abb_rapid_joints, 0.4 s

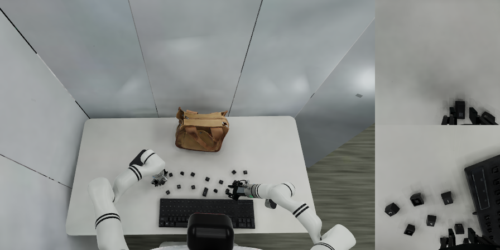R joints 18 92 -121 -87 -114 -55 -45, 309 -131 32, 18 47 -87, -93 36 0, 29. L joints -52 -92 137 64 112 72 87, 352 199 28, 0 -1 -100, 79 -62 0, 28. Camera 67 53 1246, 43 2 -90, 2 -100 -1
T_ROB_R: MoveAbsJ [18.0,92.4,-121.1,-87.2,-113.8,-55.0,-45.1], vmax, fine, tool0;
T_ROB_R: g_MoveTo 29.3;
T_ROB_L: MoveAbsJ [-52.3,-92.3,136.5,63.9,112.4,71.9,86.6], vmax, fine, tool0;
T_ROB_L: g_MoveTo 28.3;

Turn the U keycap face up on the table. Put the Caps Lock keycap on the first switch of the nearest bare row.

T_ROB_R: MoveAbsJ [18.2,94.2,-121.9,-84.4,-114.3,-53.6,-46.6], vmax, fine, tool0;
T_ROB_R: g_MoveTo 26.3;
T_ROB_L: MoveAbsJ [-52.1,-93.5,137.0,61.9,112.9,70.7,87.5], vmax, fine, tool0;
T_ROB_L: g_MoveTo 25.4;
